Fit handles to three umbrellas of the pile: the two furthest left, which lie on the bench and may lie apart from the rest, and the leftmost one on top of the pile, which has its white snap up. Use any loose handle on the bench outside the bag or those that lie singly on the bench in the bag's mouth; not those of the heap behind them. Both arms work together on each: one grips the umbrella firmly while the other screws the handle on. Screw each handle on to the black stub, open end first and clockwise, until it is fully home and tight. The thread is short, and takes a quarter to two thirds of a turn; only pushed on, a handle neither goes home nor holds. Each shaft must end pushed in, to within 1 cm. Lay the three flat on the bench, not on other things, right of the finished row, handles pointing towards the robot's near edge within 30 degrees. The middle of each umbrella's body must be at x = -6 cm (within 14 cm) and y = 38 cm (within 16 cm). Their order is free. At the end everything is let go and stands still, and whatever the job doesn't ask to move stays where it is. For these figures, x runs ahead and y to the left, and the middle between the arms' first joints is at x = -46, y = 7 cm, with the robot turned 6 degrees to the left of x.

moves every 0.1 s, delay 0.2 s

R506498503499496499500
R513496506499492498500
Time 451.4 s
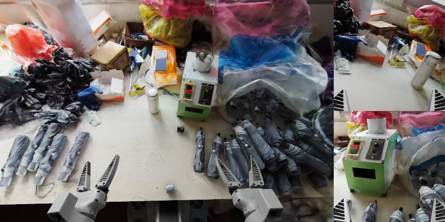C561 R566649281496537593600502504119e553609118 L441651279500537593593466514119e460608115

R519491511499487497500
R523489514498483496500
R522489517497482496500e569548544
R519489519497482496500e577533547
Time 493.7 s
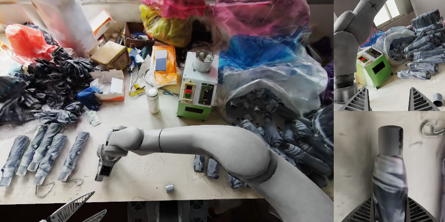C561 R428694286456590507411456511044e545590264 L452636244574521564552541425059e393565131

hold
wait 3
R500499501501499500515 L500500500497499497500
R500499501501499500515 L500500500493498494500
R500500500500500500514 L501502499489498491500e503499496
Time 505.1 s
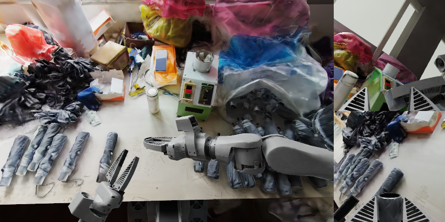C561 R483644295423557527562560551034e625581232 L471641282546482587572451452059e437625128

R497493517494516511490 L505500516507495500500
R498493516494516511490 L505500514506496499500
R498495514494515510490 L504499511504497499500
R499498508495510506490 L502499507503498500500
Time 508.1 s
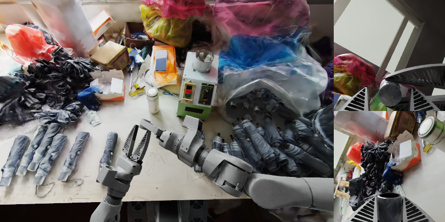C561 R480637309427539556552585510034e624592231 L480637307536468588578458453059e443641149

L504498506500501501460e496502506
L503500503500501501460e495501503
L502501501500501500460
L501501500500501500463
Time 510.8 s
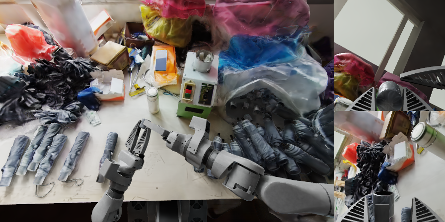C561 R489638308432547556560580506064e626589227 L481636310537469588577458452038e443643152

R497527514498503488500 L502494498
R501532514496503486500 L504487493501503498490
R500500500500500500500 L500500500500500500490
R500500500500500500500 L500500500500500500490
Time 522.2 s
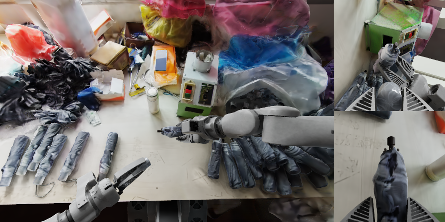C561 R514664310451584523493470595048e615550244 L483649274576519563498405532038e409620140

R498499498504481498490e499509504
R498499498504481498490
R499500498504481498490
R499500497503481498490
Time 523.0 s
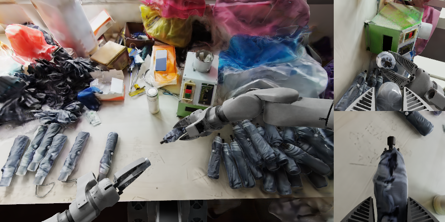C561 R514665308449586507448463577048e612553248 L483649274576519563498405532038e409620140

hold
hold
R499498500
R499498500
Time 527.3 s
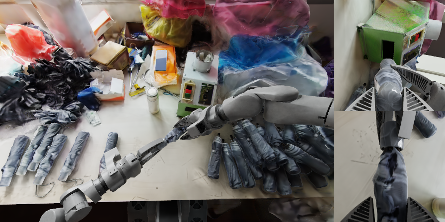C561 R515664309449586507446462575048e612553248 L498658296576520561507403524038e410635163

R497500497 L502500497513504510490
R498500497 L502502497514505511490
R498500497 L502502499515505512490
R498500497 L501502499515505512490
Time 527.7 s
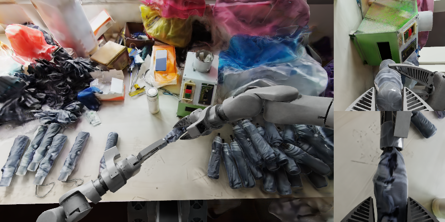C561 R514664309449586507446462575048e612553248 L498658296576520562522403504038e410635163

R497500496 L500500499515505512490
R497500496 L499499499514505512490
R497500496 L501497499514504512490
R497500497 L502496499515504512490
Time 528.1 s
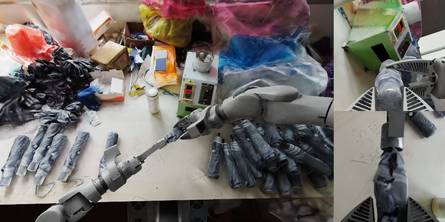C561 R515664309449586507446462575048e612553248 L498658296576521561538409482038e408634163

R497500497 L503497498515504511490
R497500496 L502498497515504511490
R497500496 L501499497515504511490
R497500496 L501500497515504512490
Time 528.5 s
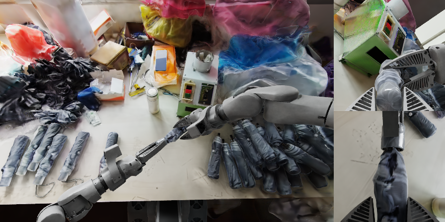C561 R515664309449586507446462575048e612553248 L498657296576521562552423462038e405631164

R497500497 L502500497520506516490
R498500497 L502500498525507520490
R497500496 L502500497528508521490
R497500496 L501500497528508521490
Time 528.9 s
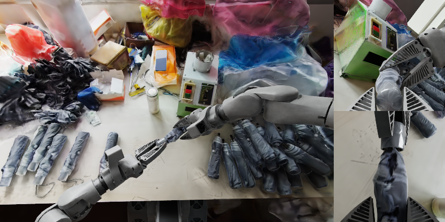C561 R515664309449586507446462575048e612553248 L498657296576521562563451439038e401627164

R497500496 L501500497528508521490
R497500496 L501500497528507522490e493493502
R497500496 L500500498528507522490e495494502
R497500496 L501499498527507521490
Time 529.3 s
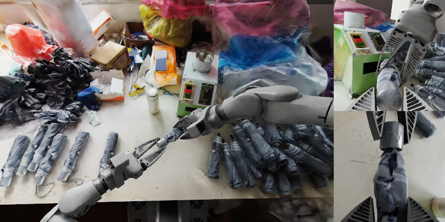C561 R515664309449586507447462575048e612553248 L498657296576521562563501422038e396623166

R500501498 L502499498527508521490
R499501498 L502499499528508521490
R499501498 L502500499528508521490
R500501498 L502500499528508521490
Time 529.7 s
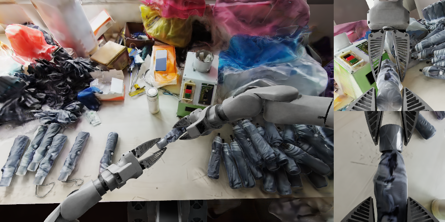C561 R514664309448585507446462575048e612553248 L499657296575521562547550427038e393621168

L502500500527508521490
L502500500527508521490
L502500500528507521490
L502499500528507521490
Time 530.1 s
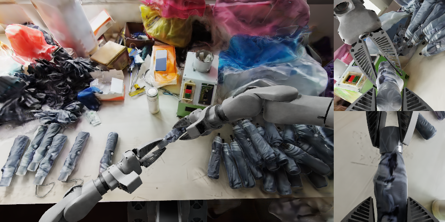C561 R514664308448585507446462575048e612553248 L499657296576520562518585450038e391618172

L502499500527508521490
L501499499527508522490
L501499499528508522490
L500498499528508521490
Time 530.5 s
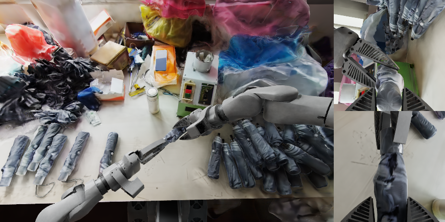C561 R514664308449586507446462575047e612553248 L500657296576520562484598487038e389616174

L500498500528507521490
L501499500528507521490e498496501
L501499501527507520490
L501498500527507520490
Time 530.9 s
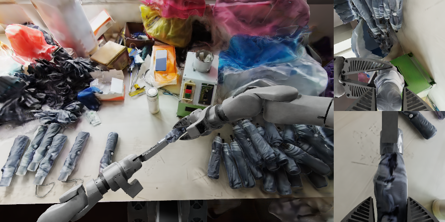C561 R514664308449586507446462575047e612553248 L500658295576520562454584529038e387613176

R499500498 L500498500528507521490
L500497500528507521490
L501497501528507521490
L502497501528508521490
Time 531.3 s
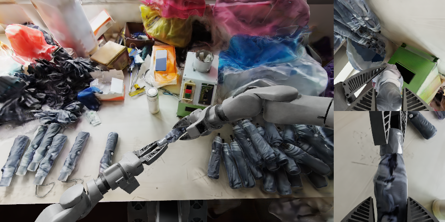C561 R514664308449586506446462575047e612553248 L500658295576520562438548561038e386611177

L502497501528508520490
L501497501528508520490
L500496500528508521490
L500496500528507521490
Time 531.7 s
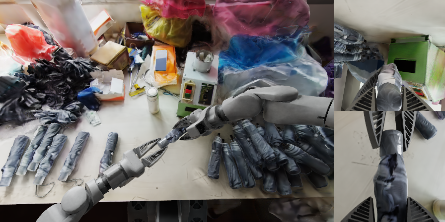C561 R514664308449586506446462575047e612553248 L500659296577520561438500578038e385609180

L501496500516504511490
L501496500505502502490
L501497500
L501497500
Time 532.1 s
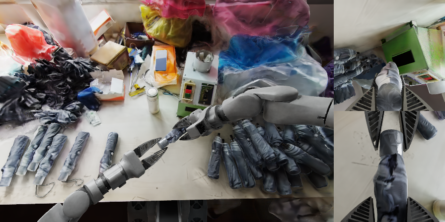C561 R514664308448585506446462575047e612553248 L500659296577520561445470578038e384607182

L500500500
hold
hold
hold
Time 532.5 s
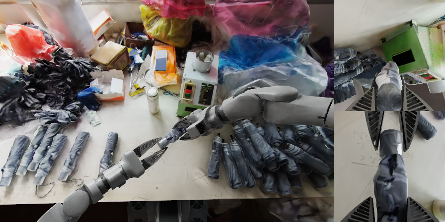C561 R514664308448585506446462575047e612553248 L500659296577520561446470578038e384607182

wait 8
L501499500500500500521
L501499500500500500521
L501499500500500500520
R502501503 L500499500500500500505
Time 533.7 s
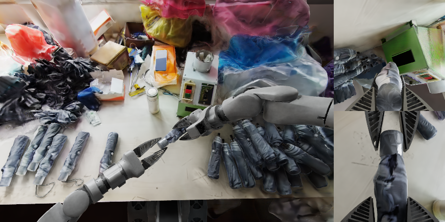C561 R513664307448585506446462575047e612553248 L500659296577520561446470578053e384607182

R502501503
R502501503
R501501502
hold
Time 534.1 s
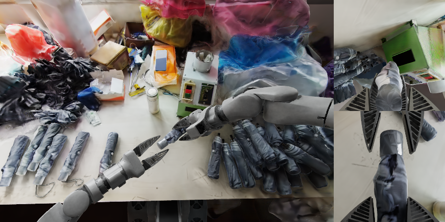C561 R514664308448585506446462575047e612553248 L500659296577520561446470578057e384607182

hold
L500500500483495487500
L500500499466491474500
L502502497459490469500
L502503497459490469500
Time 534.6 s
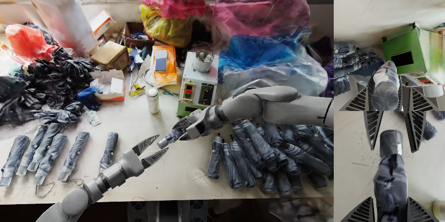C561 R514664308448585506446462575047e612553248 L500658296576519562437499578057e384608181

L502502497460490469500
L501502498460490469500
L501502498460490469500
L500502500460489469500
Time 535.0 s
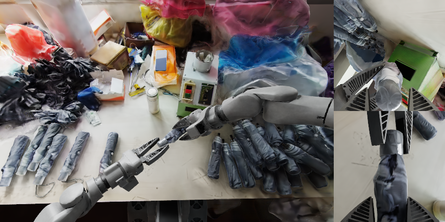C561 R514664308448585506446462575047e612553248 L500658296576520562444567549057e387612177

L500501501460489469500
L500500501460490469500
L499500501460490469500
L499500502461489469500
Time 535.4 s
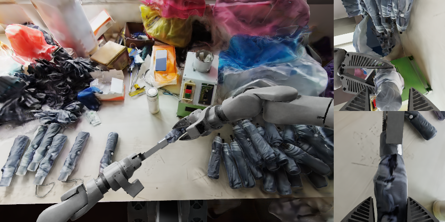C561 R514664308448585506446462575047e612553248 L500658296576520561480598492057e390617174

L498501502477493482460
L498504502493497495460
L498503502499499500461
L498503502499499500462
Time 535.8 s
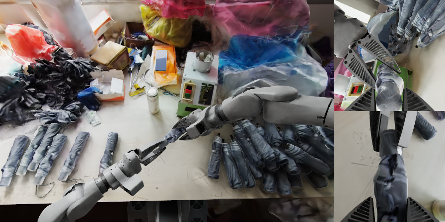C561 R514664308448585506446462575047e612553248 L500657296577520561509591460039e392620172

L498502502499499500462
L498502502
L498502502
L499501501
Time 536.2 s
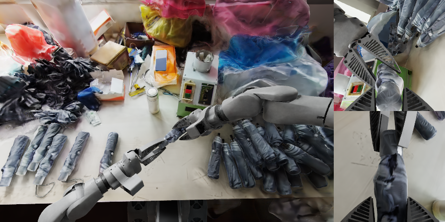C561 R514664308448585506446462575047e612553248 L500658296576520561509591460039e392620172

hold
hold
hold
hold
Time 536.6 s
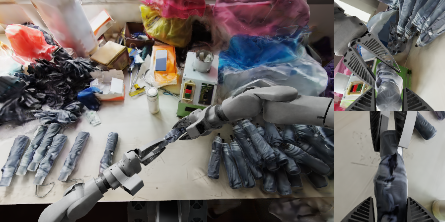C561 R514664308448585506446462575047e612553248 L500658296576520562509591459039e392620172

L500500500505501504490
L501500501510502507490
L503500501515504511490
L503500501518505514490
R500500498 L503500501523507518490
R499500497 L500500500500500500490
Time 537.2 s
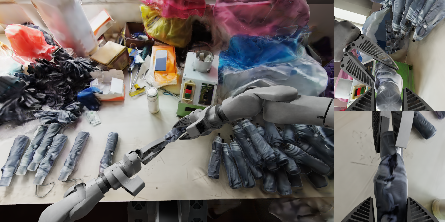C561 R514664309449585507447462575047e612553248 L500658297575520563494597476039e392620173

R498499496 L500500500500500500490
R498499496 L500501500505501504490
R498499497 L501500499504501503490
R498499496 L500499498
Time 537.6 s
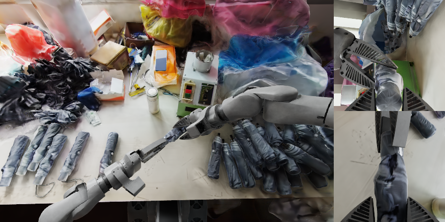C561 R514665309449586507447462575047e612553248 L500659297575520563488598484039e392620173

R498499496 L500499498
R498499497
R499499498
R499499498
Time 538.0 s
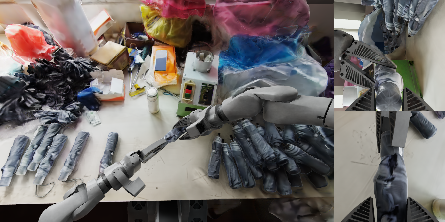C561 R514665309449586507447462575047e612553248 L500659297575520563488598484039e391619173

R499499498 L500499500501501501522
R499499498 L500499500501501501522
R499499498 L501499499501501501521
L501500499500501500505
hold
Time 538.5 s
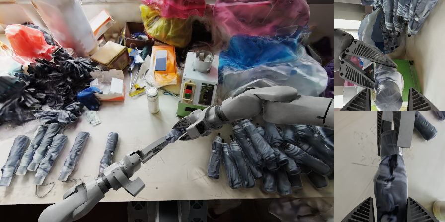C561 R514664308448585506446462575047e612553248 L500659297575520563487598485058e391619173

hold
L501498499
hold
hold
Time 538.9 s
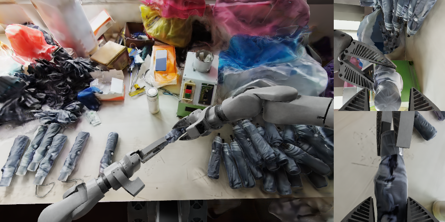C561 R514664308448585506446462575047e612553248 L500659297575520562487598485059e391619173

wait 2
L491498493
L482496486
L478497476497499498500
L476498472494499496500
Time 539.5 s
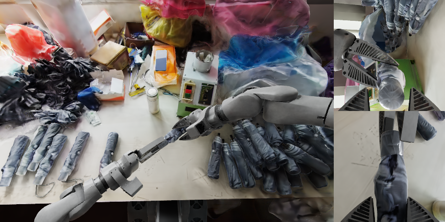C561 R514664308448585506446462575047e612553248 L496656295575519563487598486059e390616170

L477499472493499496500
R492502497500498499490 L478499471491499494500
R483503494501495499490 L478497470489498492500
R479504493501493499490 L478498471488498493500
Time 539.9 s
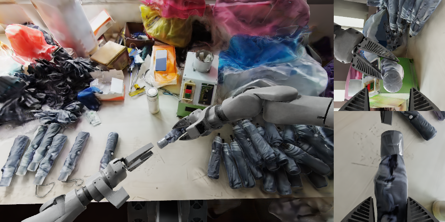C561 R513664308449586506446462575047e611553249 L486653286575519563494597479059e387607161

R473506490502491498490 L479498471489498493500
R466507488502488498490 L481496471489498493500
R463508487503487498490 L480496471489497493500
R476507490502492498490 L488500480492498495500
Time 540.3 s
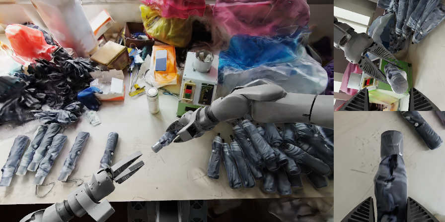C561 R503666304450587502437462567047e605553254 L477649277575519563505594465059e387599152

R475506490501492499490e485509512 L488499479492498495500
R468506490502490498490e480512515 L482494477491498494500
R465509486502488498490 L480494472489498493500
R478508490501492498490 L488499480493498496500
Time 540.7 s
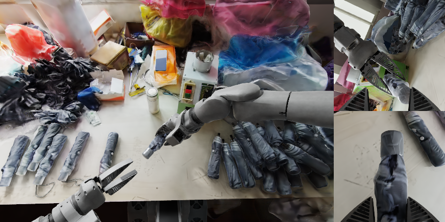C561 R492667300452588498428461557047e598554259 L471645269575519563514589456059e388591145

R477507490501491498490 L487499480493498496500
R469506488502489498490 L483493477491498494500
R462507484502487498490 L480493472489497493500
R475506488501491499490 L487499480492498496500
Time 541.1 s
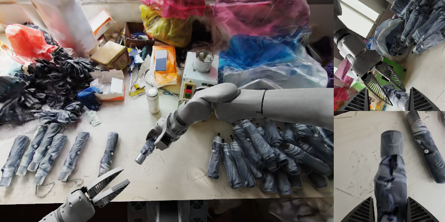C561 R482670297455589494420462547047e589557264 L465642261575519563523582448059e389583140

R475506489501492499490e480513507 L486499480492498495500
R470507488502490498490 L482494477491498494500
R463509485502488498490 L479494473489497493500
R476507489501491499490 L486499481493498496500e508491487
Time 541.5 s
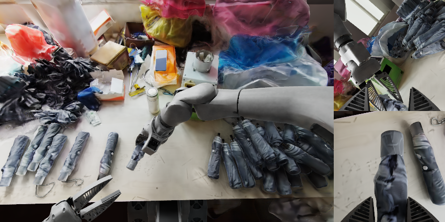C561 R472672292458590491414463536047e579560267 L459638253575520563531574440059e390575136

R475508489501492499490 L489500484492498495500e508496488
R470511489502490498490 L488495487491497493500
R465512485502489499490 L488496485490497493500
R468518486501490499490e468528500 L493501489489497493500e503490496
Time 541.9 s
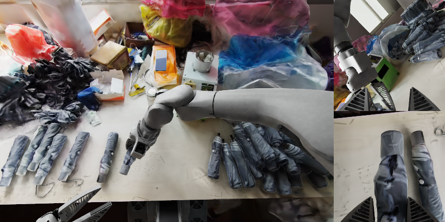C561 R461675289462592488409465524047e567566269 L454636247575520563539564434059e392570133

R471523489501492499490e469532498 L498504494488497492500e503497495
R477522489500494499490 L499504499490497493500
R483520491500496500490 L499504499491498494500
R487518494 L500505498491498494500e504502494
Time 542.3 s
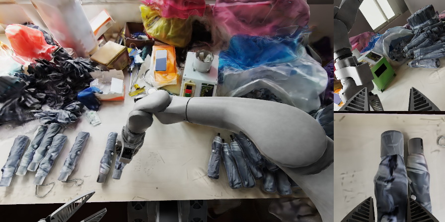C561 R452682286465593486407466513047e556574269 L452635244574520564548550428059e393566132

R490517496 L501505498491498495500e508507488
R492515496 L499502501494498496500
R494512497 L499502501495498497500
R495510497 L499503500495498497500e508508490
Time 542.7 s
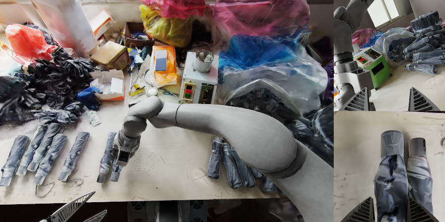C561 R448688285465592486407466512047e551580268 L452635244575521563553538424059e394566130

R496509498 L499503499494499496500e511511487
R496508497 L498501501495498496500
R496507497e496513497 L499502501495498497500
R497507498e496513497 L500503500495499497500e509508490
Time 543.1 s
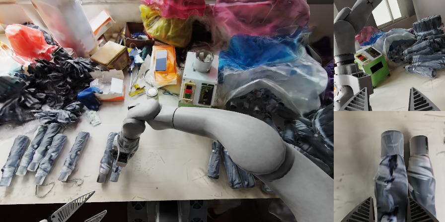C561 R447691285465592486407466512047e550583267 L452635244575521563556531423059e396569127

R497507498 L500503499495499497500e511512488
R498506499 L498500502497498497500
R498503498 L499501500498499498500
R498502498 L500502499e504503497
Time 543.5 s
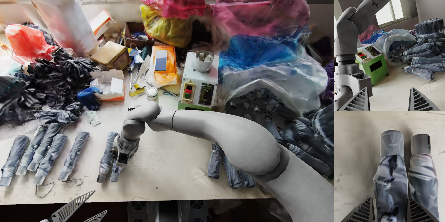C561 R446693285464592486407466512047e549585266 L452635244575521563558524422059e399571125

R498501498 L499503500e504503496
R498501498 L499502501
R499501498
hold
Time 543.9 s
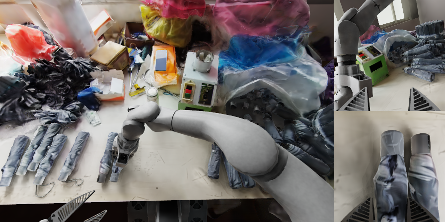C561 R446693285464592486407466512047e549586266 L452636244575521563558524422059e399572124

hold
hold
hold
hold
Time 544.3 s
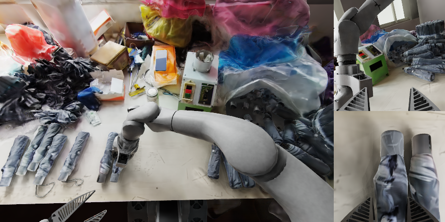C561 R446694284465592486407466512047e549586266 L452636244575521563559523422059e399571125

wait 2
R499500500500499500514 L500500499496499497500
R499500500500499500513 L500500500493498495500
R500500500500500500512 L501501499489497492500e505498495
L501501498486497489500e507499493
R501500502 L500500500485496488500
